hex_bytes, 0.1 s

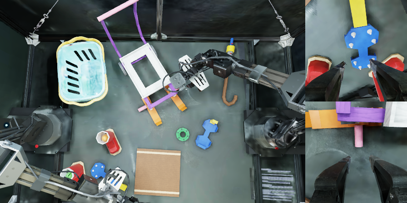R 131 819 209, -22 96 -14, -55 -1 83, 30. L -186 793 -190, -17 98 7, -63 -6 -78, 38. Camera 866, -1 99 15, 100 1 0

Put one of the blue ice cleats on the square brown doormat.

8008008008008008007B67F18278068007F37CF593
